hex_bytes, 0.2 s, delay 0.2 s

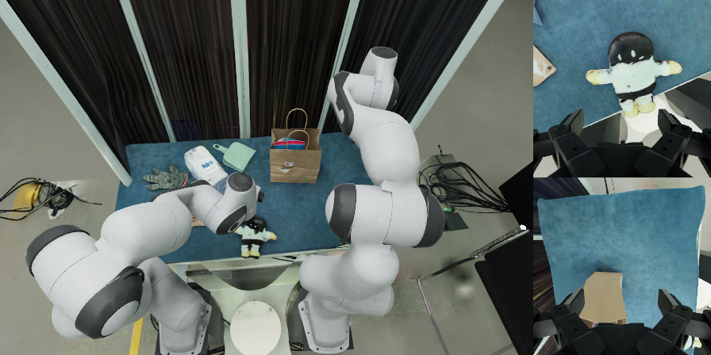R 327 859 728, 0 100 0, 2 0 -100, 85. L -59 1060 440, -1 100 1, 94 1 -34, 85. Camera 1220, 2 85 52, 100 -2 0

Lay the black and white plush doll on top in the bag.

80080080080080080000B79B85D8547ED80B74C002
